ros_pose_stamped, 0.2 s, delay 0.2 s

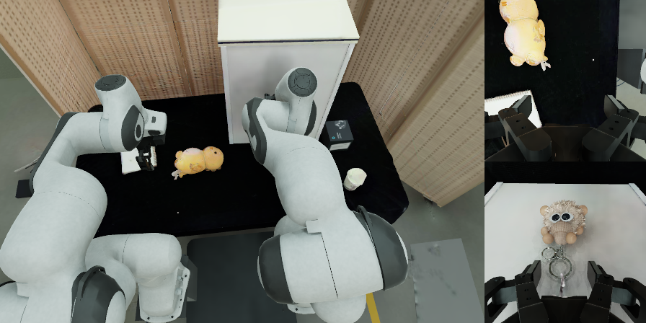R 491 -205 345, 56 -1 -83, 3 100 1, 55. L 323 240 300, -1 0 -100, -100 1 1, 85. Camera -171 -43 1100, 49 -1 -87, -6 -100 -2
right_pose: {position: {x: 0.4905, y: -0.2049, z: 0.3454}, orientation: {x: 0.016, y: 0.955, z: -0.002, w: 0.295}}
right_gripper: {position: 0.0548}
left_pose: {position: {x: 0.3229, y: 0.2396, z: 0.3005}, orientation: {x: 0.704, y: -0.710, z: -0.005, w: 0.005}}
left_gripper: {position: 0.0850}

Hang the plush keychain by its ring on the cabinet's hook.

right_pose: {position: {x: 0.4817, y: -0.2070, z: 0.3530}, orientation: {x: 0.017, y: 0.955, z: -0.003, w: 0.297}}
right_gripper: {position: 0.0547}
